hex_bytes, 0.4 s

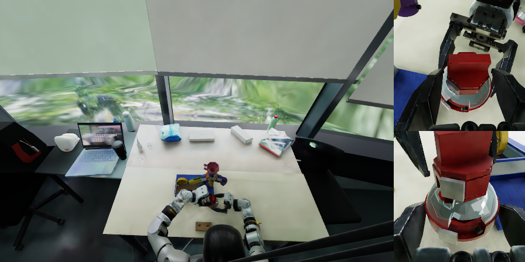R 100 978 401, -95 26 20, 21 0 98, 67. L 82 931 399, 85 50 15, 18 -3 -98, 46. Camera 1016, 0 71 70, 100 0 0

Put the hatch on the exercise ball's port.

8038077FF8078038010047FE7FD7FD7FE7F97FF6E9
